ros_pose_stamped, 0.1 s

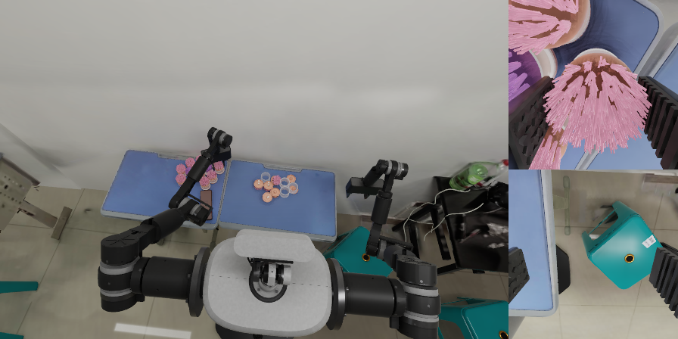R 487 -437 125, 1 -1 -100, 1 -100 1, 80. L 639 270 58, 1 0 -100, 38 -92 0, 50. Camera -91 36 1301, 50 3 -87, 8 -100 1
right_pose: {position: {x: 0.4870, y: -0.4368, z: 0.1254}, orientation: {x: 1.000, y: 0.005, z: 0.007, w: 0.006}}
right_gripper: {position: 0.0800}
left_pose: {position: {x: 0.6394, y: 0.2700, z: 0.0585}, orientation: {x: -0.981, y: -0.194, z: -0.006, w: 0.001}}
left_gripper: {position: 0.0496}

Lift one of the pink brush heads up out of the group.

right_pose: {position: {x: 0.4870, y: -0.4368, z: 0.1254}, orientation: {x: 1.000, y: 0.004, z: 0.007, w: 0.006}}
left_pose: {position: {x: 0.6371, y: 0.2658, z: 0.0631}, orientation: {x: -0.966, y: -0.258, z: -0.003, w: -0.004}}
left_gripper: {position: 0.0426}
